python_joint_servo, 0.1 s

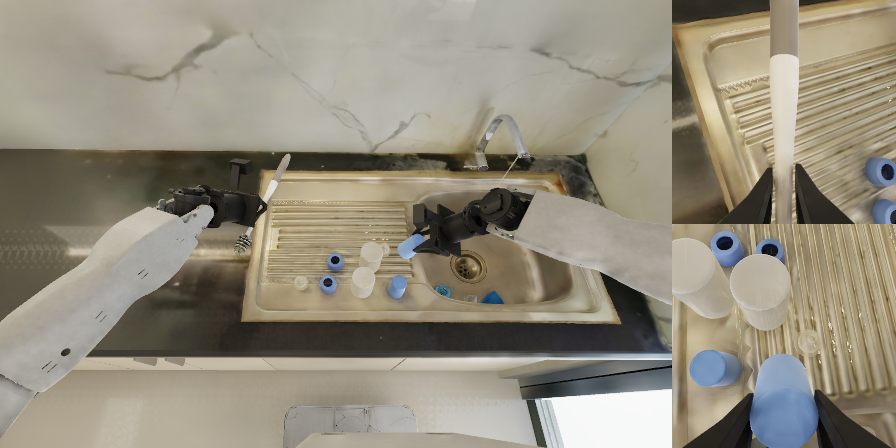R joints -51 -57 85 99 -30 -21 35, 503 -133 124, 10 57 -81, 99 -11 4, 37. L joints 15 52 -36 -99 69 41 -7, 585 235 144, 51 -41 -76, -36 -90 24, 14. Torso joints -67. Base. Head 0 60. Camera 159 59 812, 49 0 -87, 0 -100 0
right.servo_j([-0.892, -0.987, 1.484, 1.729, -0.526, -0.369, 0.603])
right.gripper.move(0.037)
left.servo_j([0.261, 0.899, -0.636, -1.728, 1.212, 0.721, -0.121])
left.gripper.move(0.014)
torso.move(-0.067)
base.move(0.000, 0.000, 0.000)
head.move(0.000, 1.055)

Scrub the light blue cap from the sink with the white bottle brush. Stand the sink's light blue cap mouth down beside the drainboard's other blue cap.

right.servo_j([-0.909, -0.974, 1.500, 1.723, -0.497, -0.402, 0.624])
right.gripper.move(0.000)
left.servo_j([0.314, 0.937, -0.732, -1.709, 1.244, 0.725, -0.121])
left.gripper.move(0.000)
